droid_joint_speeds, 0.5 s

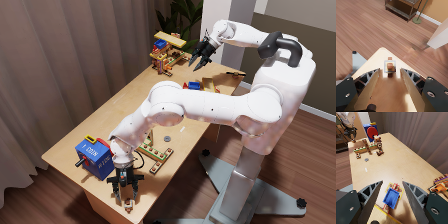R joints -64 -24 66 -99 33 38 56, 460 -221 217, 36 61 -70, 86 -50 0, 49. L joints -18 -55 89 -74 109 -38 39, 329 512 45, -32 39 -87, 77 64 0, 50. Camera -79 816 1036, 39 -58 -71, -83 -56 0

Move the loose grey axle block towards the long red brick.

[0.00, 0.00, 0.00, 0.00, 0.00, 0.00, 0.00, 0.39, 0.14, 0.04, -0.04, 0.09, -0.01, 0.05, -0.05, 0.39]
